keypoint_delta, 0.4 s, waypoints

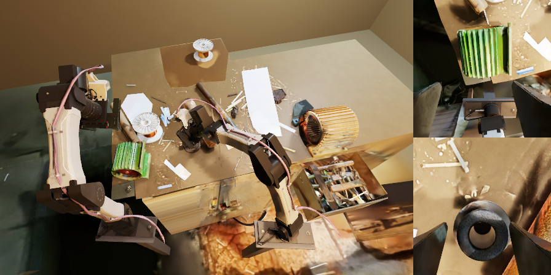R -87 839 540, -62 68 39, 53 0 85, 76. L -354 609 437, 2 89 45, 100 -1 -3, 87. Camera 1064, 0 84 54, 100 0 0

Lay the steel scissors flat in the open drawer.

R516444498504502505501501497 L500500500500499500500500500
